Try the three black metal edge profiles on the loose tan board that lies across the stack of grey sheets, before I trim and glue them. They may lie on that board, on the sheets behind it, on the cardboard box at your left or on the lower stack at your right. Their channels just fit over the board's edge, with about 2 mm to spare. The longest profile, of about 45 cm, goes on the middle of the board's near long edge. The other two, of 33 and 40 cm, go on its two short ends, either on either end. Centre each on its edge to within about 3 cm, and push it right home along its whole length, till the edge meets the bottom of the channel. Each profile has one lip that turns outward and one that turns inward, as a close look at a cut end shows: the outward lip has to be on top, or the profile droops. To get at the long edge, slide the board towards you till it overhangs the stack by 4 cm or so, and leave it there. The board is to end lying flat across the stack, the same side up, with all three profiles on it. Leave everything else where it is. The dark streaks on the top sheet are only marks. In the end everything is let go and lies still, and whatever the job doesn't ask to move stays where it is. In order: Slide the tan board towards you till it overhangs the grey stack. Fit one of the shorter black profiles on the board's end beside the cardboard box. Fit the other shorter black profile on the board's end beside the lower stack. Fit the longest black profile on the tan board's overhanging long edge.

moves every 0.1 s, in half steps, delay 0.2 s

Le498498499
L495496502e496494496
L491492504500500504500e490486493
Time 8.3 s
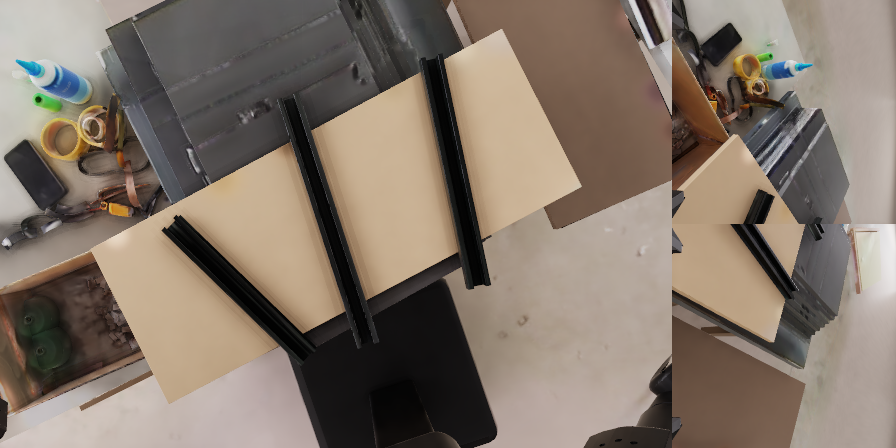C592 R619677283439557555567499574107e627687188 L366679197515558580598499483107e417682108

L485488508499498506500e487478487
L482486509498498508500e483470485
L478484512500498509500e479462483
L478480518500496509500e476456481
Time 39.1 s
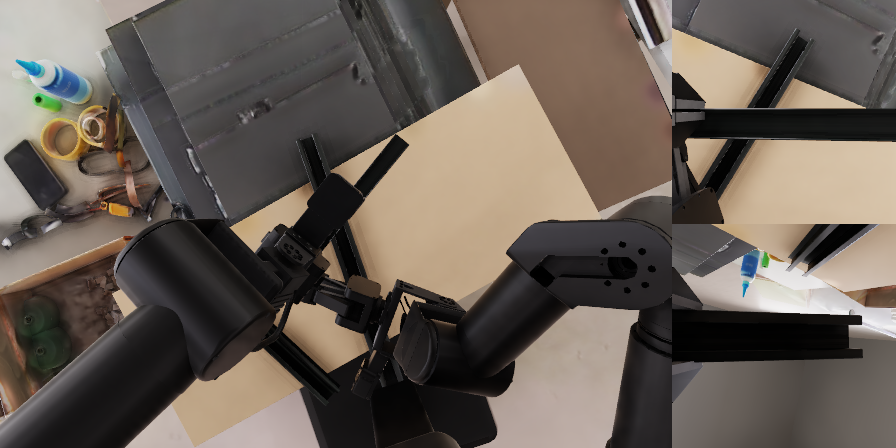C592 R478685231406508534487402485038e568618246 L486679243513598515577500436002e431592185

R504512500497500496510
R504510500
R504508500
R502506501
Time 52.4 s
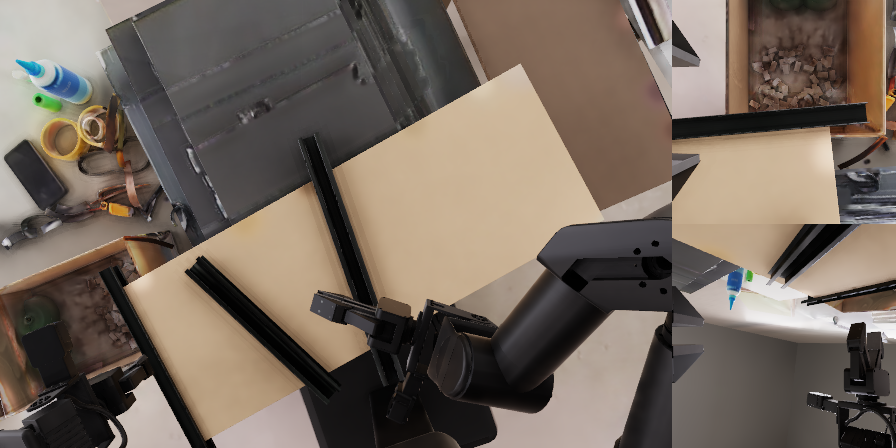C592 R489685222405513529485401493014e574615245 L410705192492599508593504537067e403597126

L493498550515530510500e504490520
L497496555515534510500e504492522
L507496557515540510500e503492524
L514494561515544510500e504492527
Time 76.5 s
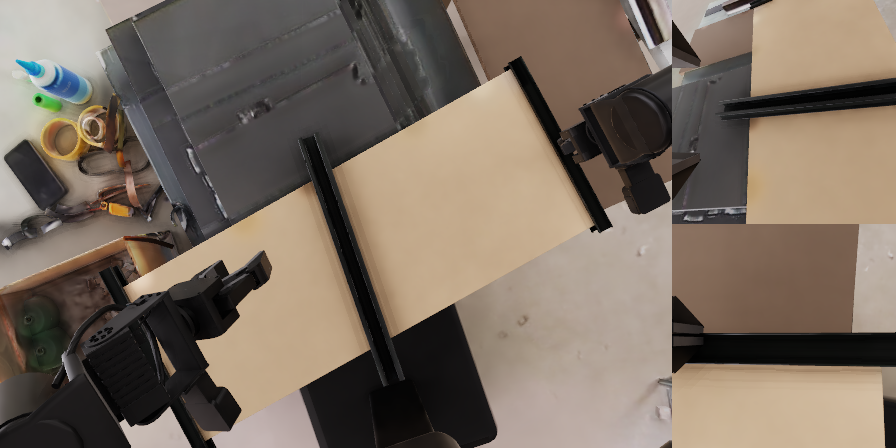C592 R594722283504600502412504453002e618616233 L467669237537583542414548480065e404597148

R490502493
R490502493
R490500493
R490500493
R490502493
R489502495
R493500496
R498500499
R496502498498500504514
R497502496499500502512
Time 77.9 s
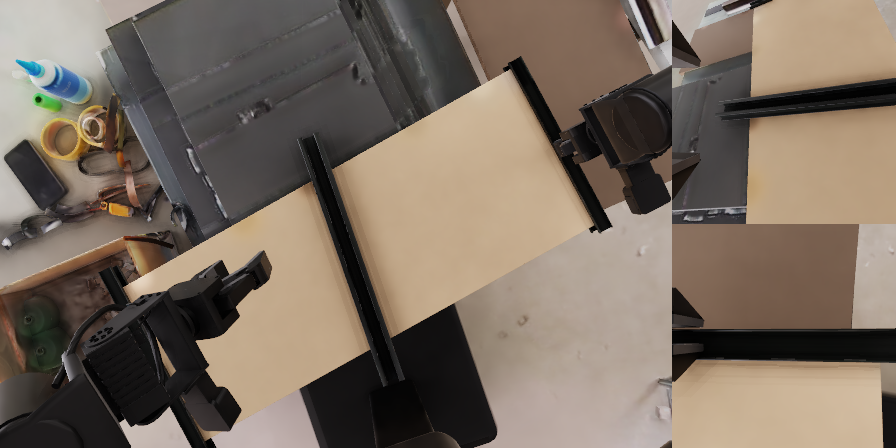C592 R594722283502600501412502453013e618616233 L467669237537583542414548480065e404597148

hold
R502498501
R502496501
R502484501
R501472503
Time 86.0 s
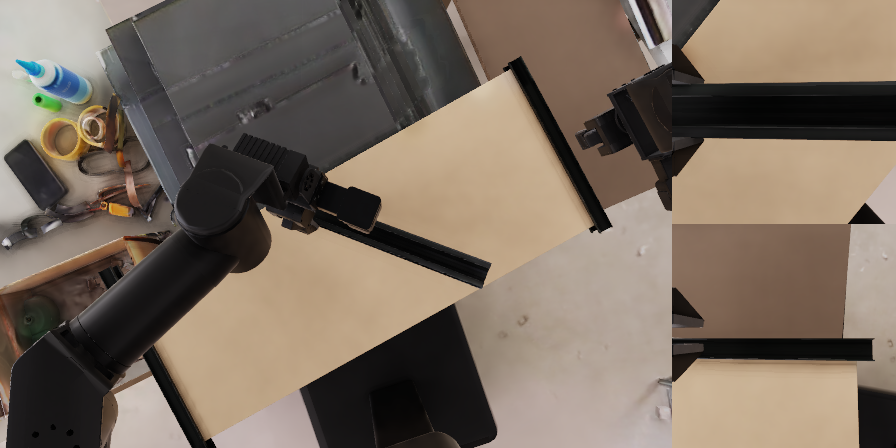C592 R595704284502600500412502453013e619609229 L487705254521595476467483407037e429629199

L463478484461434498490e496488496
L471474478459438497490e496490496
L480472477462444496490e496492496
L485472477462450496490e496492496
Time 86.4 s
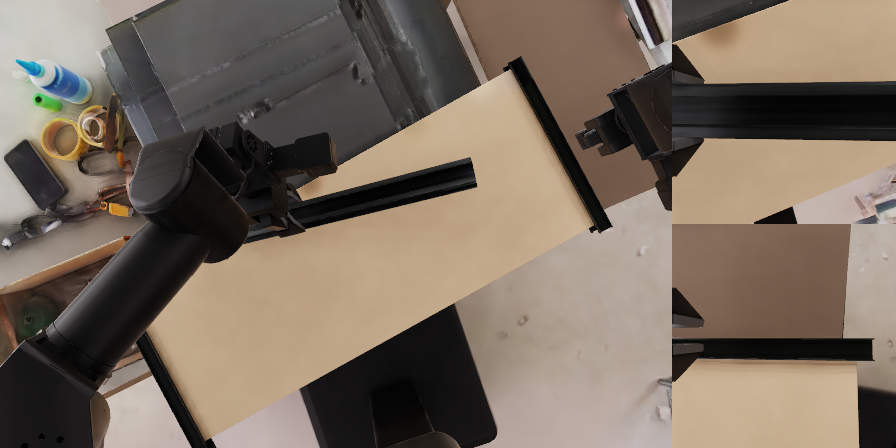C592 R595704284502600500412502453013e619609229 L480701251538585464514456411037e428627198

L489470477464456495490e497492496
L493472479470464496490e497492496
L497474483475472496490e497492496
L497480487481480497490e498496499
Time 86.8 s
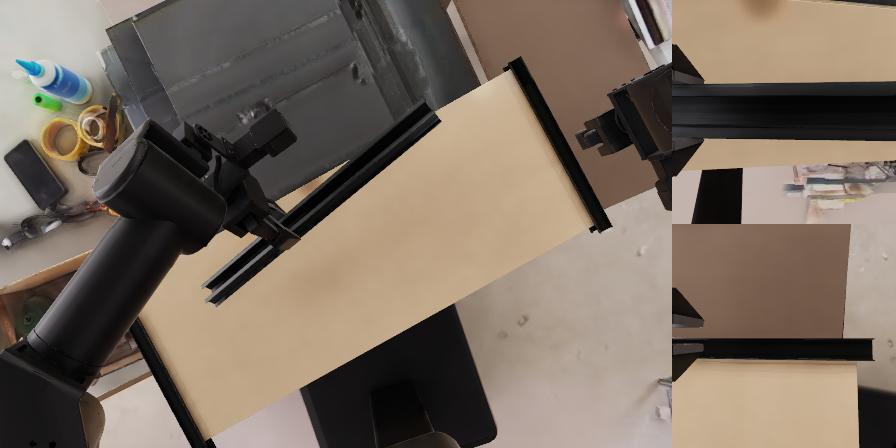C592 R595704284502600500412502453013e619609229 L478695246555573458538434435037e427625198

L498490495489488499490e498498499
L499496497496496498490e498498499
hold
hold
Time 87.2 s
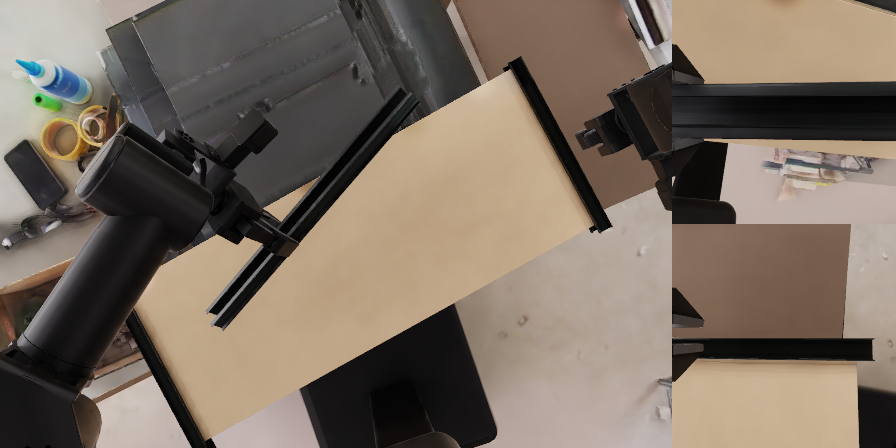C592 R595704284502600500412502453013e619609229 L477691243561567458544427448037e427625197

hold
hold
R493498501503494499500e500498500
R469490504505480494500e488490505
R431478508511460488500e469482513
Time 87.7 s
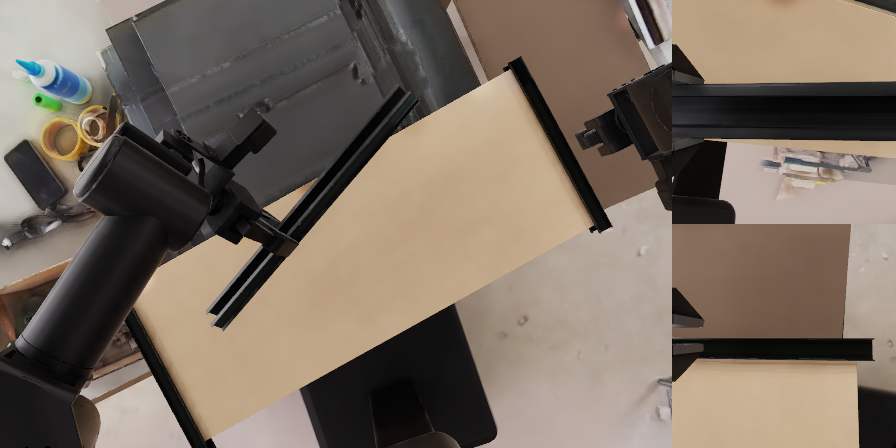C592 R595704284502600501412502453013e618608230 L477691243561567458544427449037e427624197

R393468509518438482500e452472520
R360460503522422480500e438466520
R330454495529408479500e426464523
R306452480533398479500e418464521
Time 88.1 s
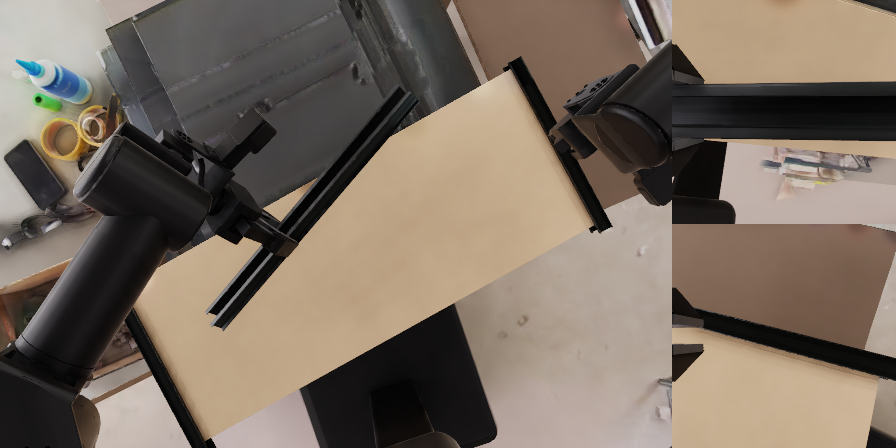C592 R580699286510599513432516428013e612605232 L477691243561567458544427449037e427624197

R287450455536392482500e410468518
R277450428538390488500e409470512
R282454399538392492500e411474507
R298460376535398497500e415480504
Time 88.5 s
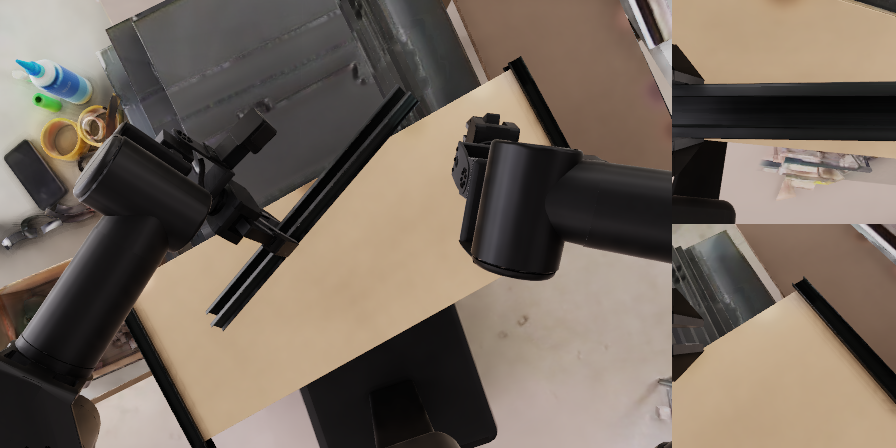C592 R541689282504590543497543410013e595598235 L477691243561567458544427449037e427624197

R327466363530406502500e426486501
R365472364524420505500e438490498
R404482384515440505500e453494496
R444490425510464503500e470496498
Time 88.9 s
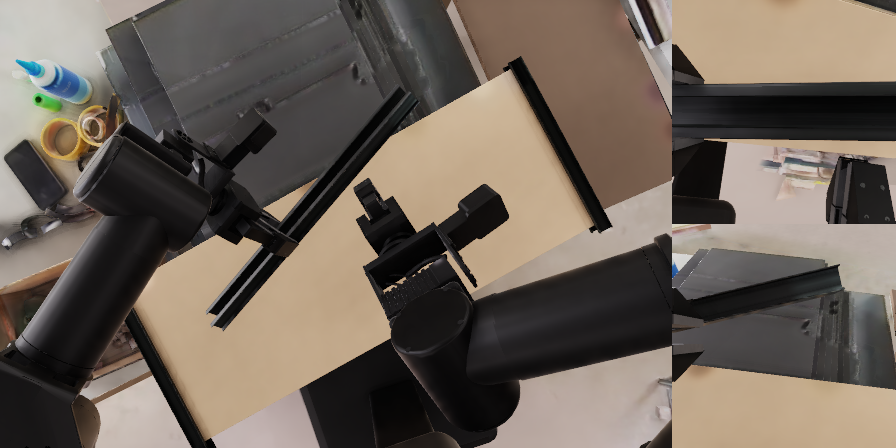C592 R503680259469577556551563441013e580594236 L477691243561567458544427449037e427624197

R479498467504486502500e487500500
R496500491
hold
hold
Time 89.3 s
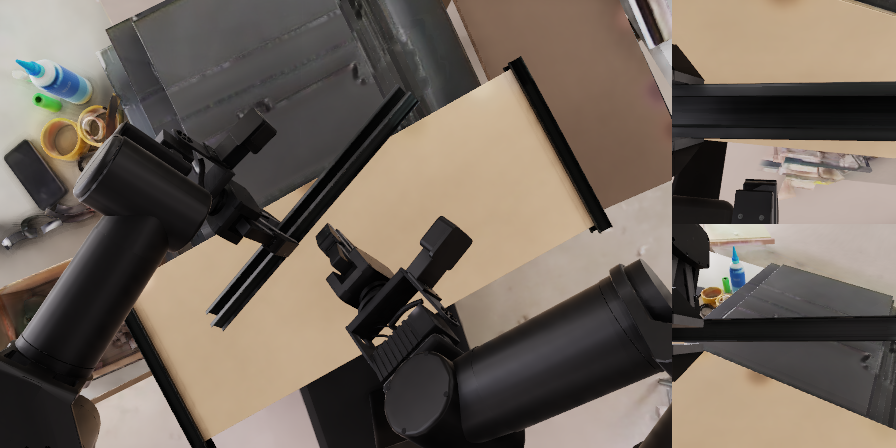C592 R493678246456573552561567457013e574593236 L477691243561567458544427449037e427624197

hold
R491514504e493510505
R475540519e477528515
R472550524e470536519
R487534512e486522511
R498512504
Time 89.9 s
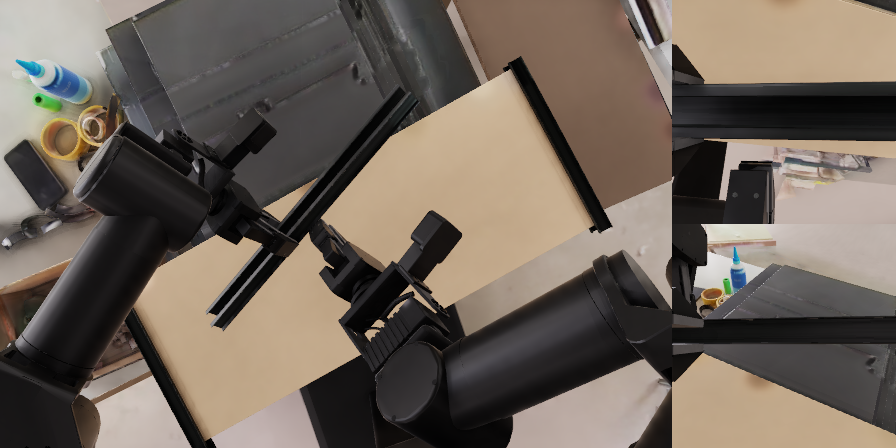C592 R490682249455573552561567458013e572595237 L477691243561567458544427449037e427624197

hold
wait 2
R496502503
R496506504
R496508504
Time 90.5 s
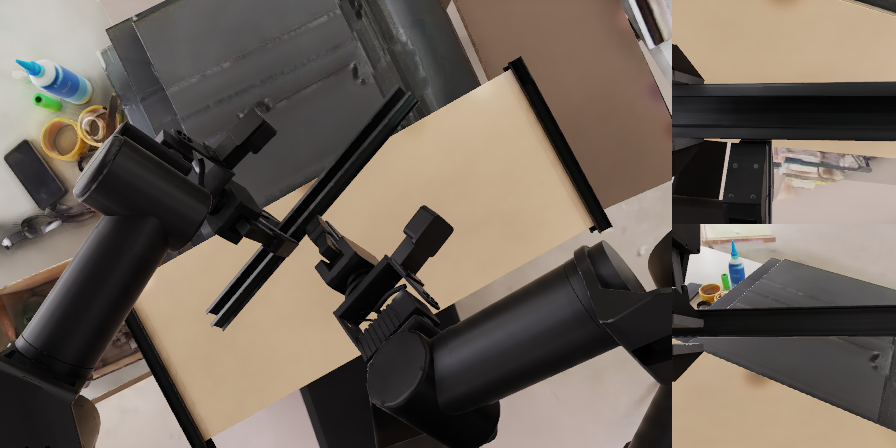C592 R489685250456573552561567457013e570598238 L477691243561567458544427449037e427624197

R496508503
R496506503
R496508504
R498506504
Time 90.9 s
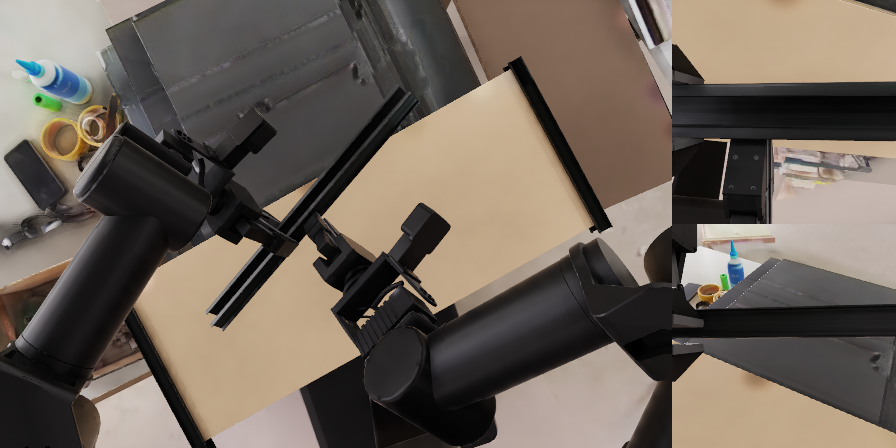C592 R489686250456573552561567457013e569599239 L477691243561567458544427449037e427624197

R499506502
R496506503
R496506503
R496506503
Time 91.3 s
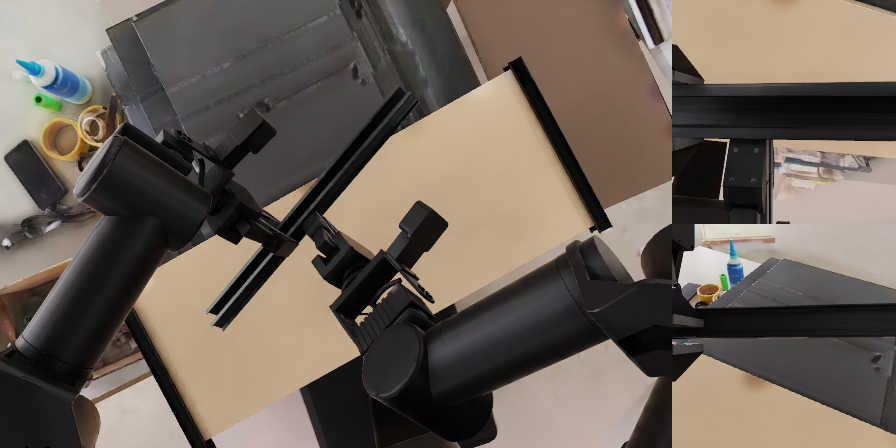C592 R488687251456573552561567458013e569599239 L477691243561567458544427449037e427624197

R496506503e504512506
R500500500
R500500500 L504498500
L504498500
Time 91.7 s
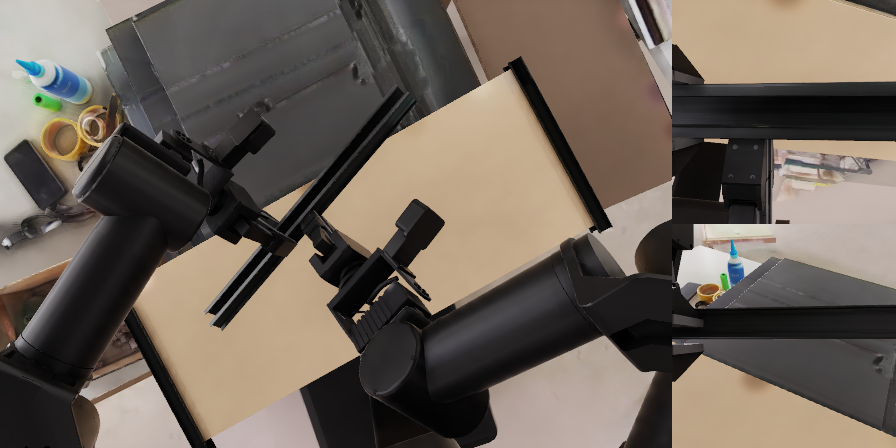C592 R487687251456573552561567458013e568600239 L477692243561567458545427449037e427624197

hold
hold
R500500500500500500486
R500500500500500500486
R500502500500500500493
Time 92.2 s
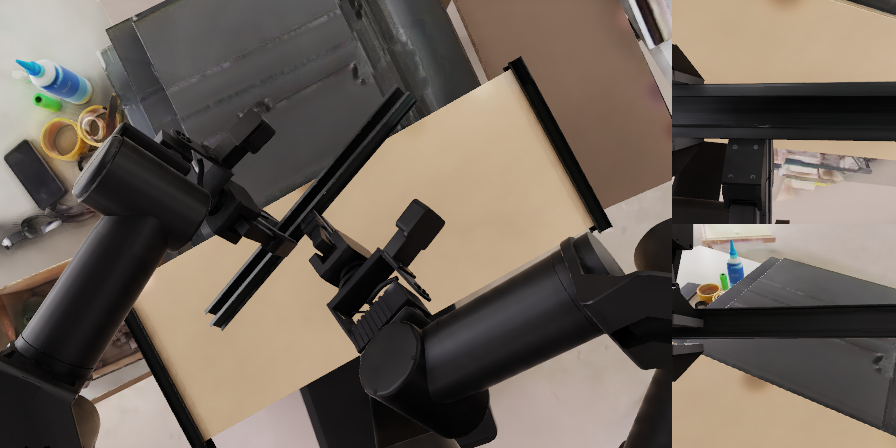C592 R487687251456573552561567458010e568601240 L477692243561567458545427449037e427624197

hold
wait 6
L503498499500500500530
L503498499500500500531
L501500498500500500527
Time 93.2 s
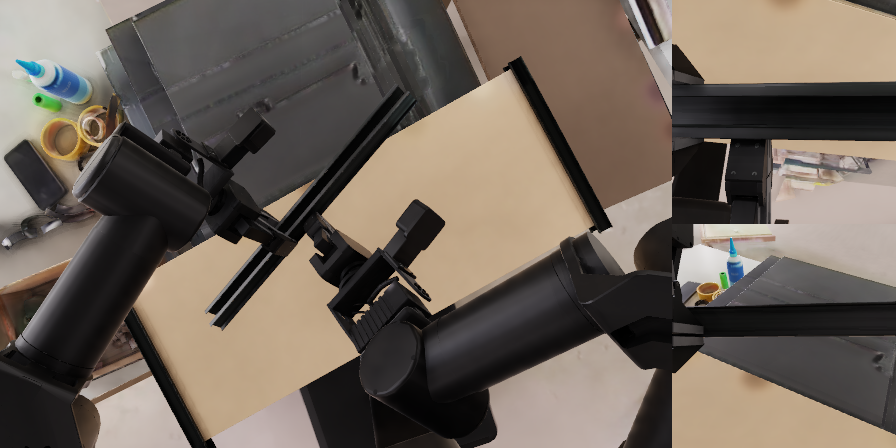C592 R488688251456573552561567457002e568601240 L477691243561567458545427449038e427624197

L493506501500500504509
L493506501
L495504502
L495502502
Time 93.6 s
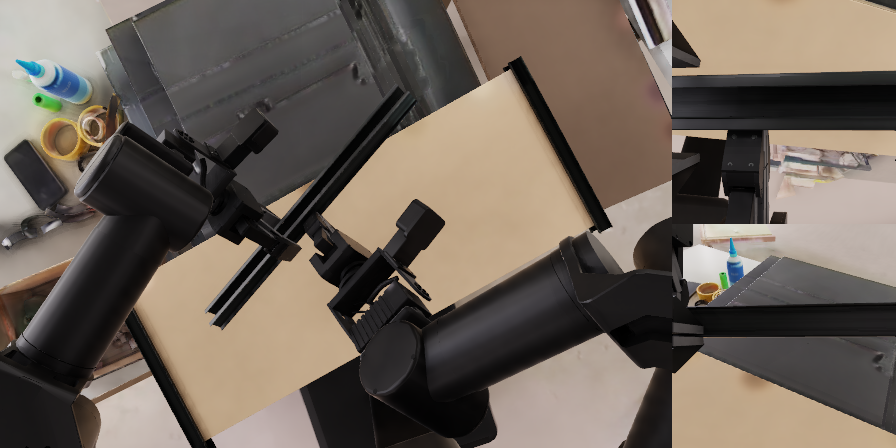C592 R488688251456573552561567457002e568601240 L478691243562566457544426449065e427624197

hold
hold
hold
hold
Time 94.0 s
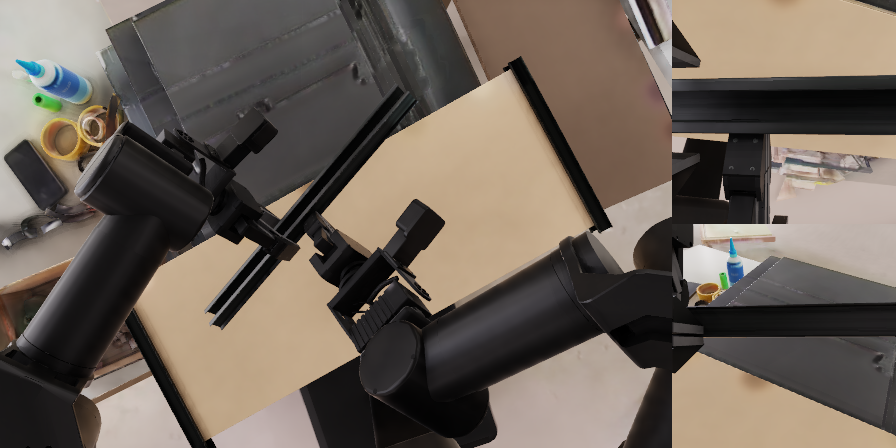C592 R487688251456573552561567457002e568601240 L477691243561567457545427449065e427624197

hold
L484482514506496501500e491490491
L450446537518488505500e476468477
L440432544522484505500e471460472
L463456528514490503500e482476482
L492486507
hold
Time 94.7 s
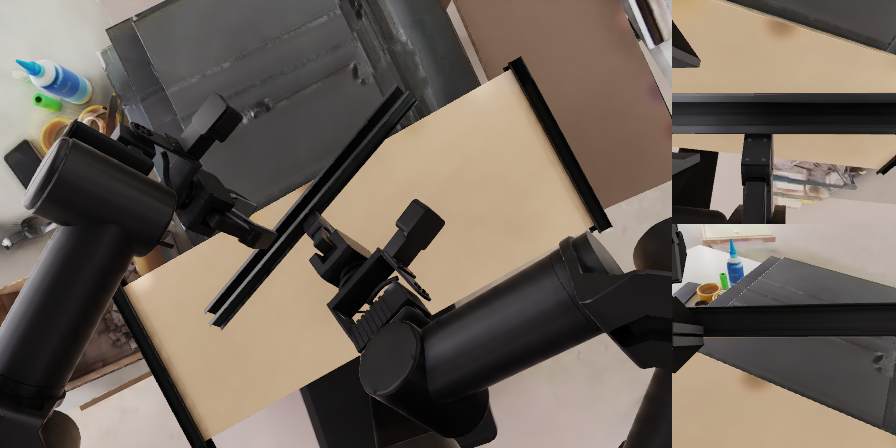C592 R487688251456573552561567457002e568601240 L469683249562572469550433445065e424620194

hold
hold
R507508495497502496498e500500500
R528528480486508488498e500502500
R555552458469514478498e499504502
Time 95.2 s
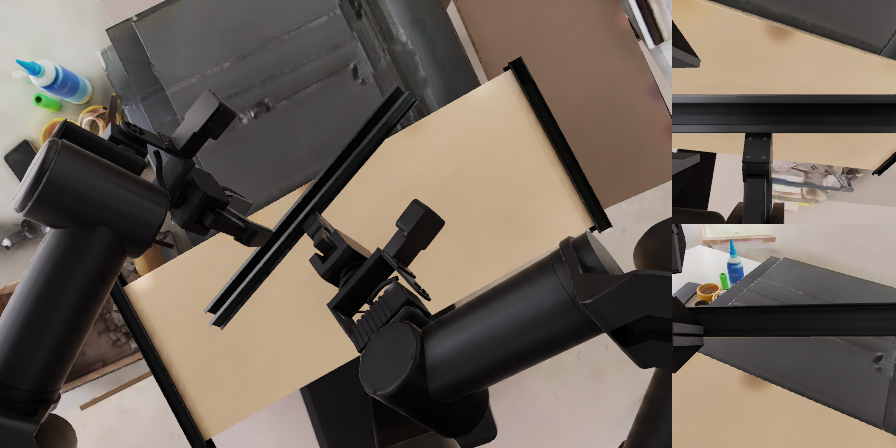C592 R488688251456573552561567457002e568601240 L469682250562573470551434445065e423619194

R578568434455520469498e501506503
R592568410447524462498e498508504
R596558385440526459498e496510504
R593540365438526460498e494512504
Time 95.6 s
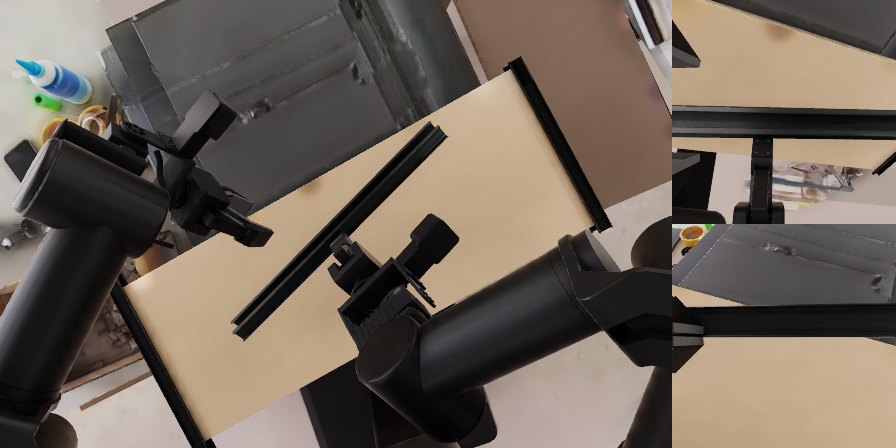C592 R500698241476590536565542437002e568601240 L469682250562573470551434445065e423619194

R584518356437526461498e496512504
R570496361439524465498e498510504
R552482379447520471498e498508504
R536476406459514479498e499506502
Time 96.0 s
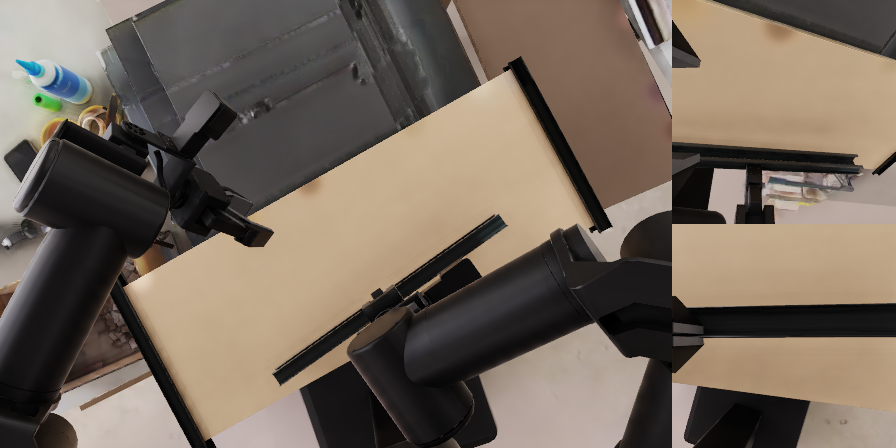C592 R519705213507600493556490417002e567603241 L469682250562573469551434445065e423619194

R521482441473508486498e501504503
R508492475489504495498e502504501
R504498493
R504500496
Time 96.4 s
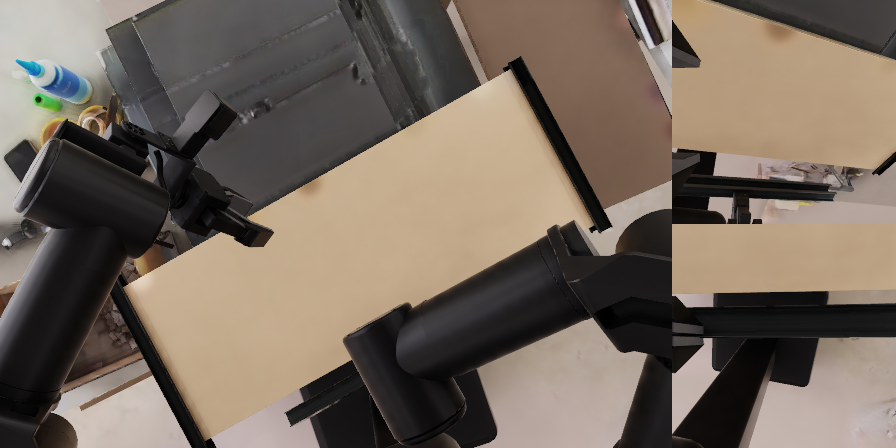C592 R525701197518593469546464419002e566604241 L469682250562573469551434445065e423619194

R504500496
R504500496
R504500496
R504500497
R504500497
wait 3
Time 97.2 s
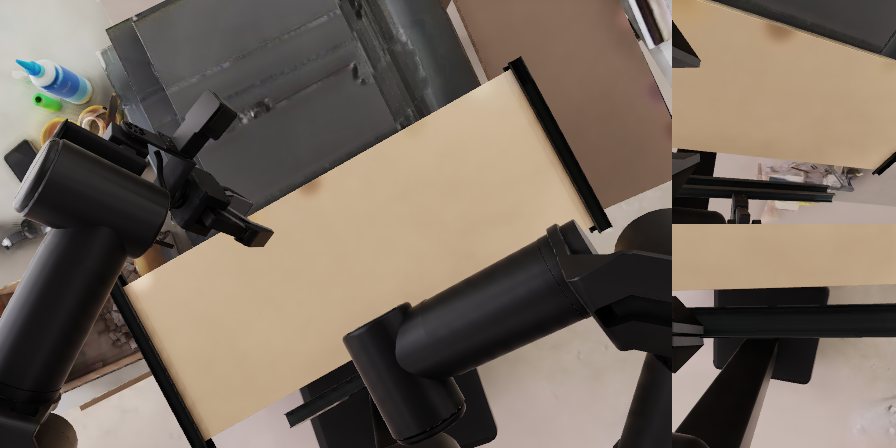C592 R525701196518593468545463419002e566606241 L469682250562573469551434445065e423619194

hold
R496530504e491524509
R487586512e477568520
R487602509e471582521
R496558498e483548512
R497516496
R496502500
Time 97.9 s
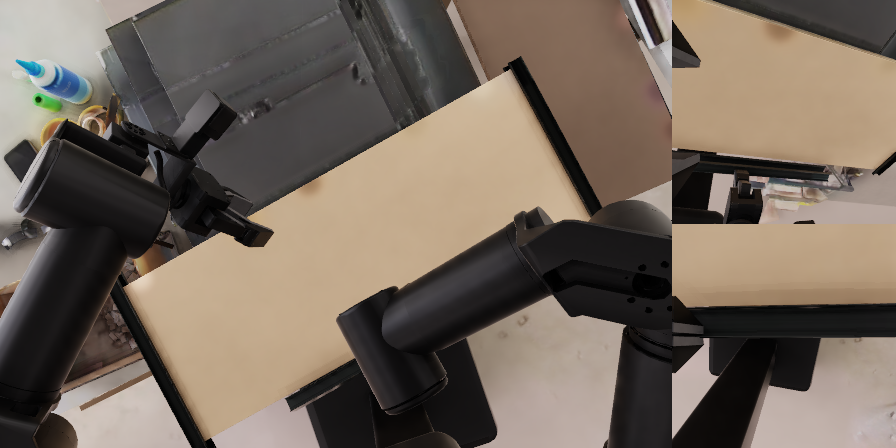C592 R524714198518593468545463419002e563614244 L469682250562573469551434445065e423619194

R496502503
R496502503
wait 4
R499504502
R498506504
R499506502
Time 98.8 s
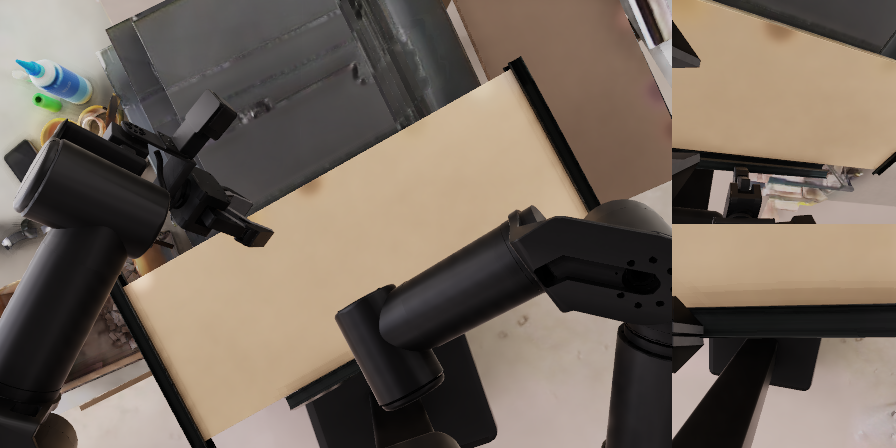C592 R524716198518593468545463419002e562616244 L469682250562573469551434445065e423619194

R500506500
R500508500e504522504
R500510500e504524506
R499506497
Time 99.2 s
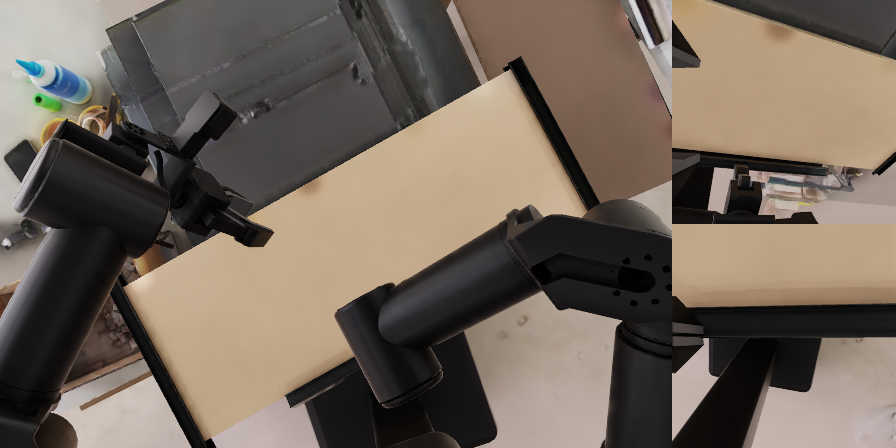C592 R523717199518593468545463419002e562617244 L469682250562573469551434445065e423619194

R500504500
R499504502
R499506502
R499506502e504518504
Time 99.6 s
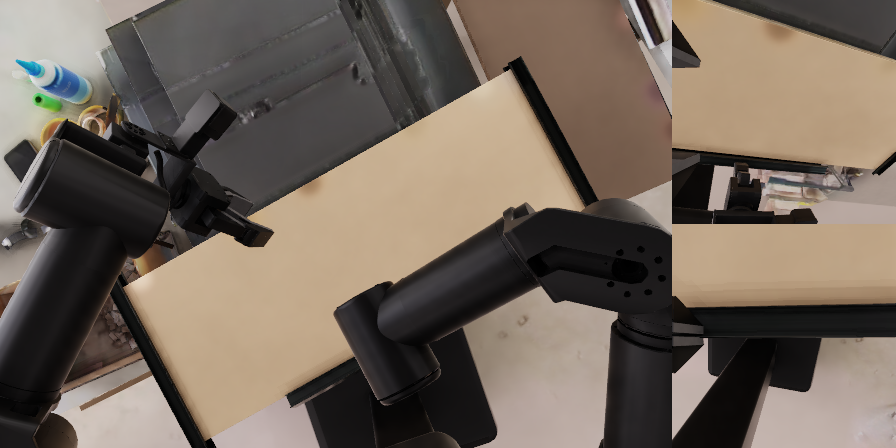C592 R523718198518593468545463419002e562620245 L469682250562573469551434445065e423619194

R500506500e504518504
R499506497
R500506500
R499506502
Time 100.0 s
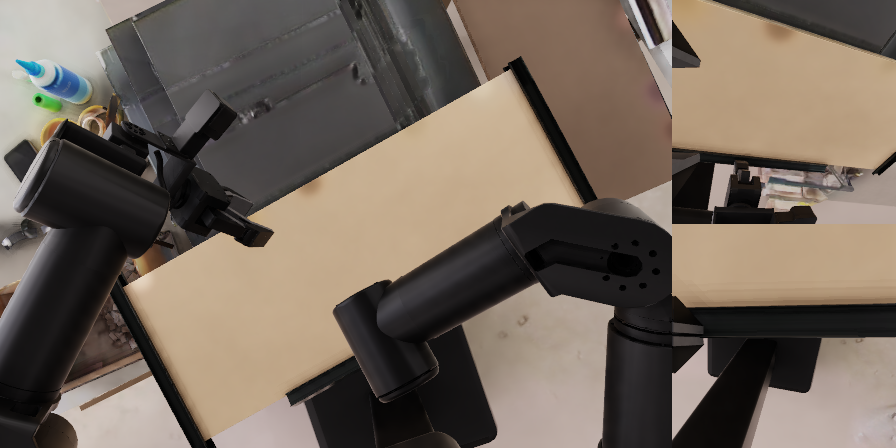C592 R523720198518593468545463419002e563623246 L469682250562573469551434445065e423619194

R499506502
R500500500
hold
R500498500
hold
R500500500504500502498
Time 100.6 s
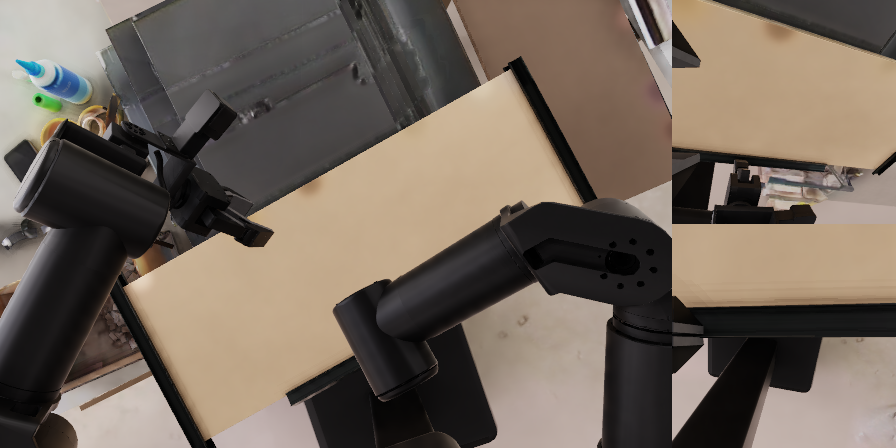C592 R523720198518593467545463419002e563623246 L469682250562573469551434445065e423619194

R502502501509500505498
R503502499516500508498
R503504499520500510498
R504504502521498511498
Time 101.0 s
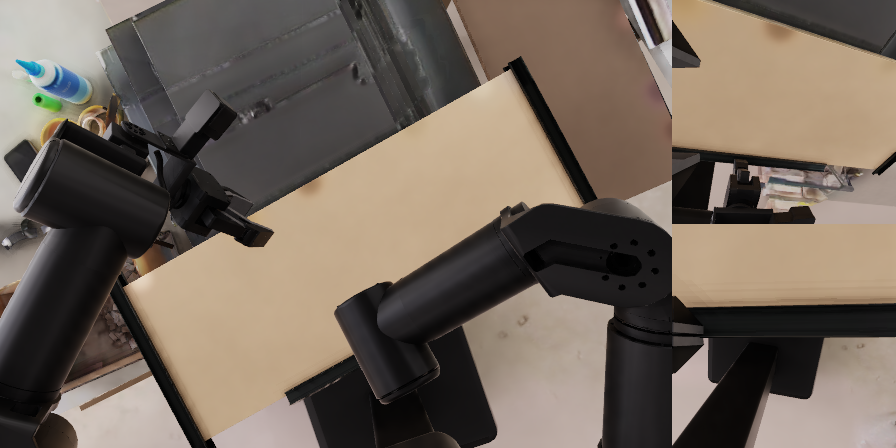C592 R523720198516595472545468417002e563622245 L469682250562573469551434445065e423619194

R503504504523498512498e500498500
R502504505521500511498e502502501
R499502502515500510498
R500502504512500506498
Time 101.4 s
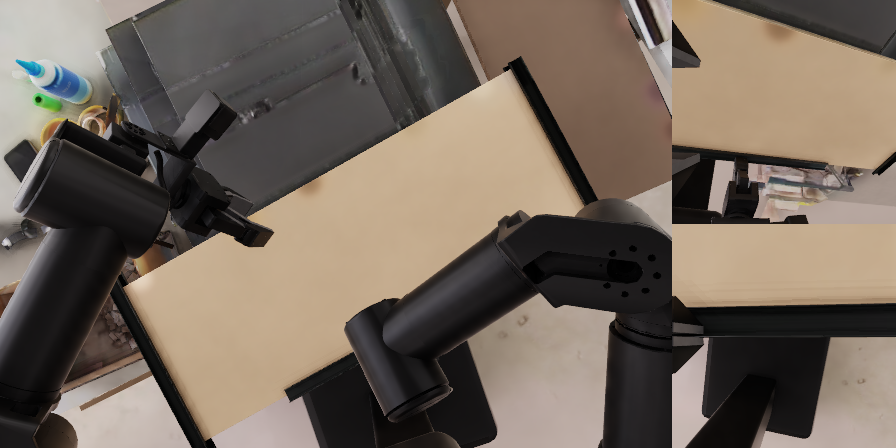C592 R523721199508599487547485413002e562620245 L469682250562573469551434445065e423619194

R498500508509500505498
R498500508507498504498
R497500510505500503498
R499500506e505514503
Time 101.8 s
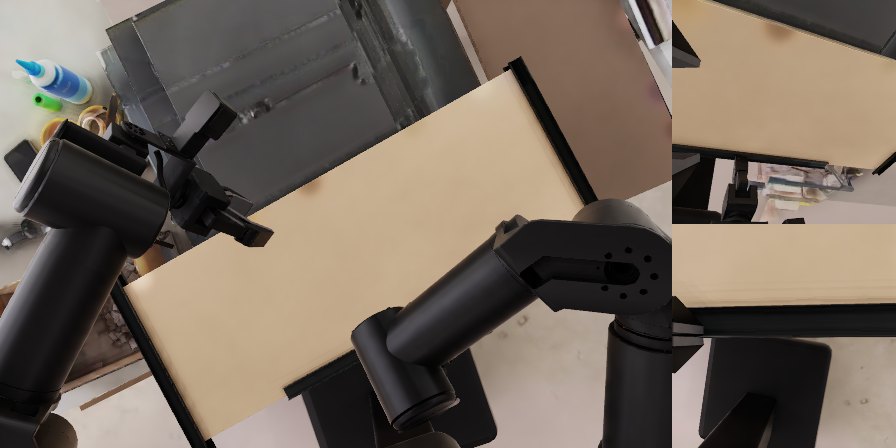C592 R522722200503600495548494412002e562620245 L469682250562573469551434445065e423619194

R497498505e507518504
R496500504502500501498
R495500509
R495500509
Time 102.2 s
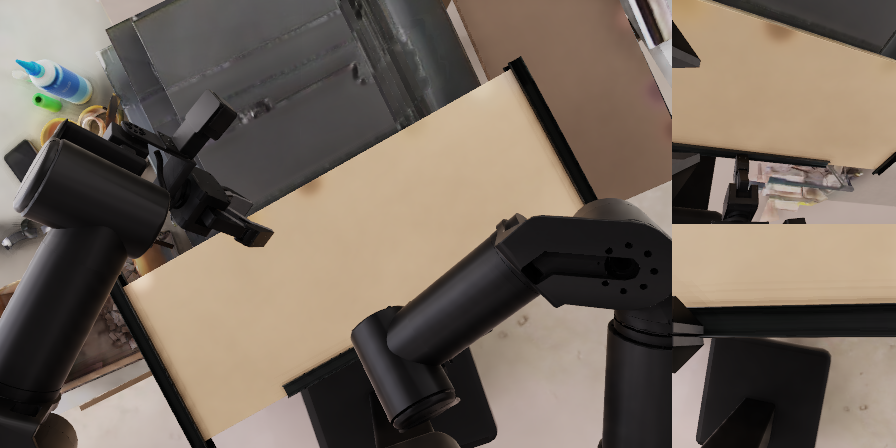C592 R522722201503600496548496412002e562622245 L469682250562573469551434445065e423619194

R495500511504500502498
R494500512505500503498
R494498512505500503498e505512503
R494498512e507512504
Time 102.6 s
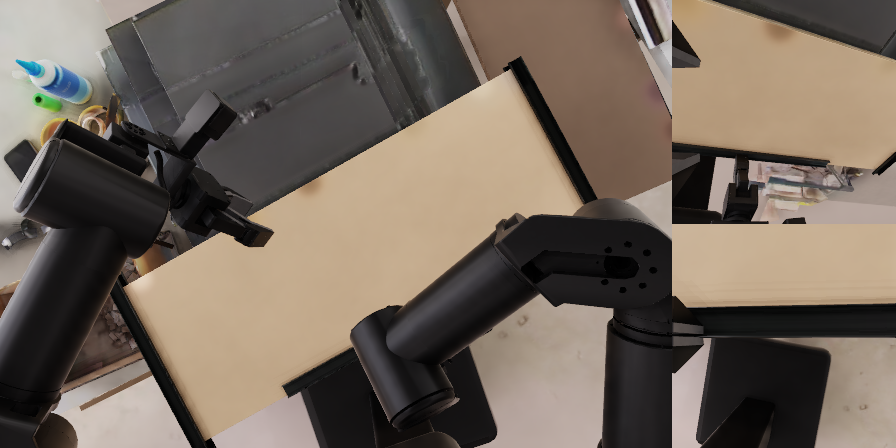C592 R522722201503600496548495413002e562622245 L469682250562573469551434445065e423619194

R494500508
R494500508
R494500508
R495500509
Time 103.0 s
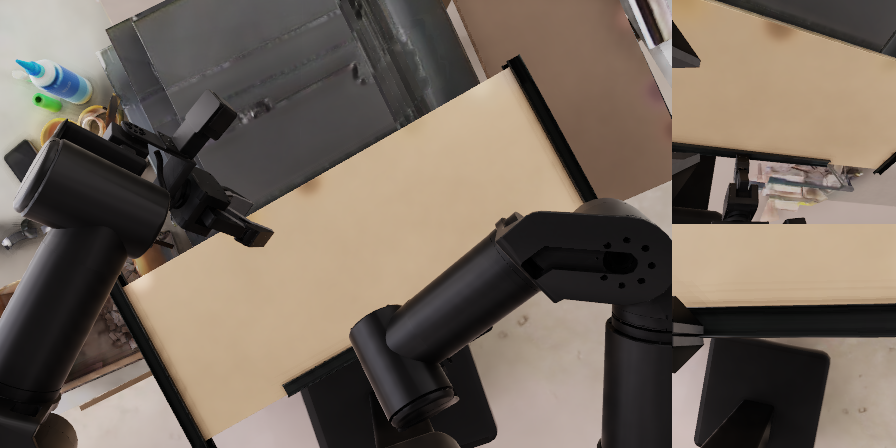C592 R522722202502600497549496413002e563624246 L469682250562573469551434445065e423619194

R495498509
R494498508
R496500504
R498500504
R498498504503502504514
R498498504502500501512
R499498502502500501509
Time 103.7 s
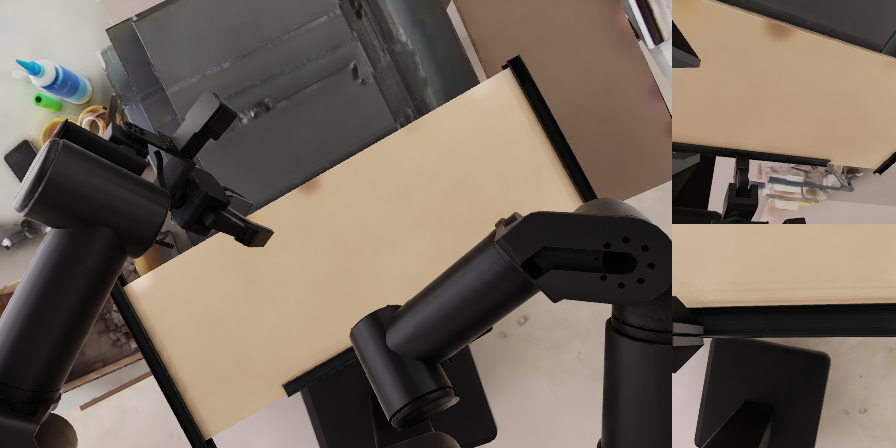C592 R522722202502600498548497413003e563624246 L469682250562573469551434445065e423619194

hold
hold
hold
hold
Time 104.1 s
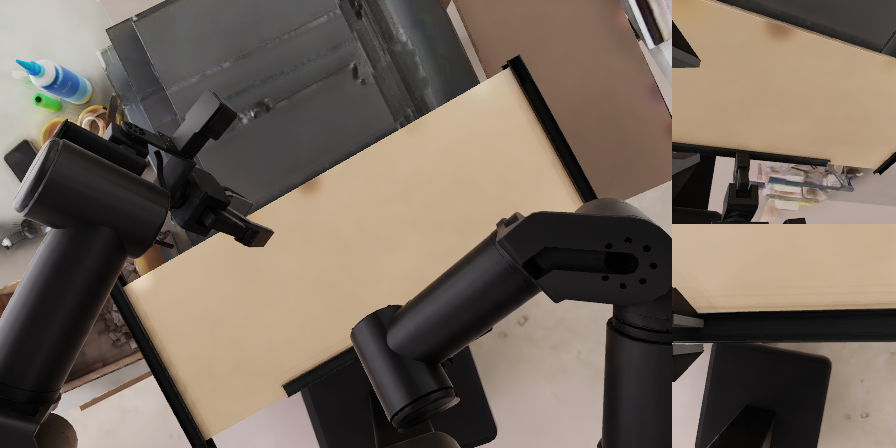C592 R521722202501600499548499412013e563623246 L469682250562573469551434445065e423619194

R501498498
R501496498
R500484500
R500472500e509492500
R501446498500500500540e513470497
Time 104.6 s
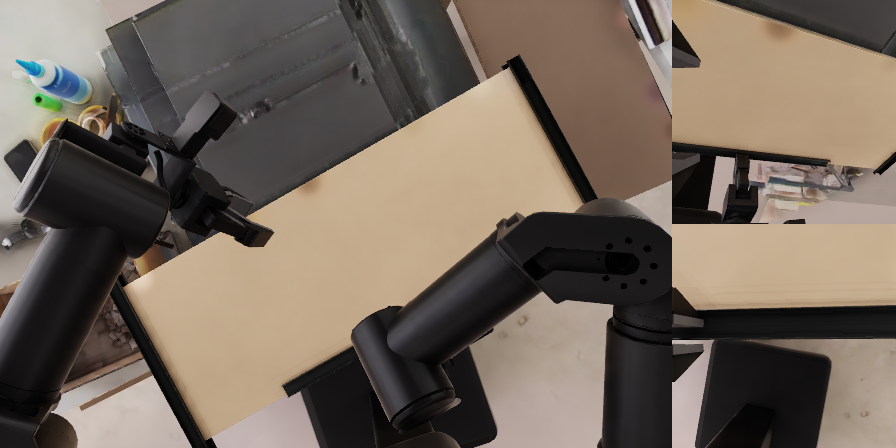C592 R521721202501600499548498412013e563623246 L469682250562573469551434445065e423619194

R500426496500500500540
R497428501502500501540
R498440504501500503527
R499468502501500503515
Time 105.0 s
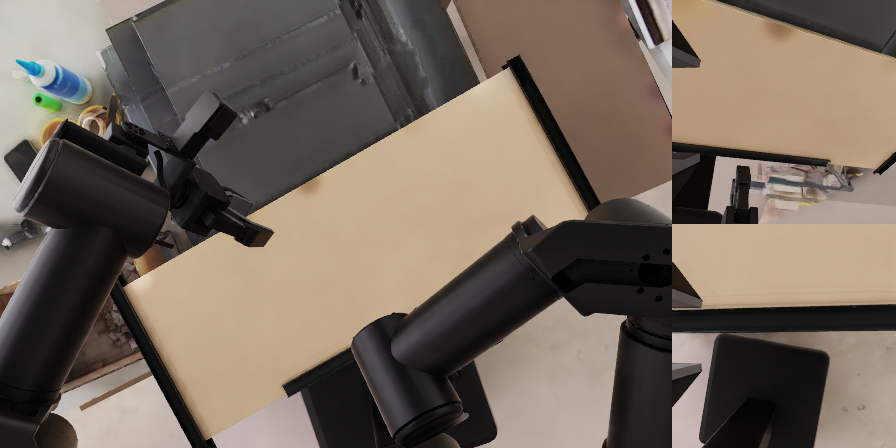C592 R522710201502600498548497412048e565617245 L469682250562573469551434445065e423619194

R499488502502500501506
hold
hold
hold
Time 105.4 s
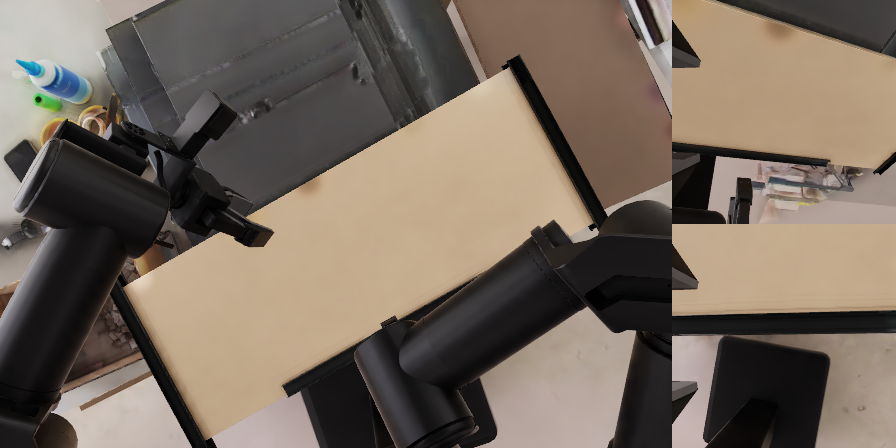C592 R522704201501600499548498412069e567611244 L469682250562573469551434445065e423619194

hold
hold
hold
hold
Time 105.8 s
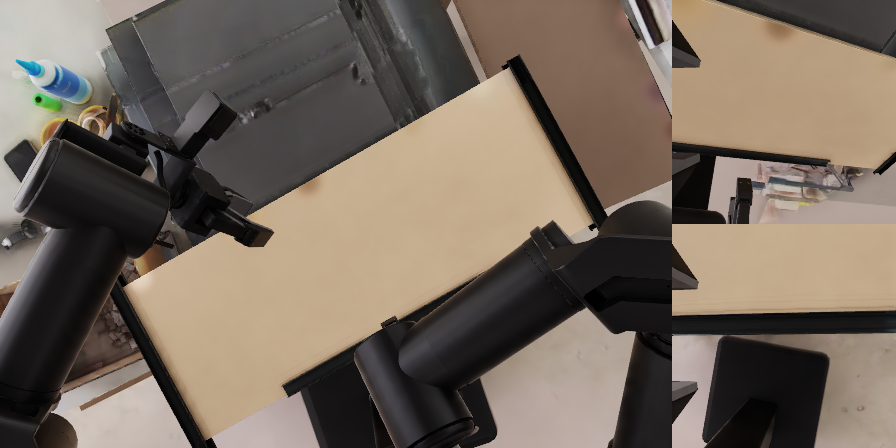C592 R522704201501600499548498412069e566611244 L469682250562573469551434445065e423619194

hold
hold
hold
hold
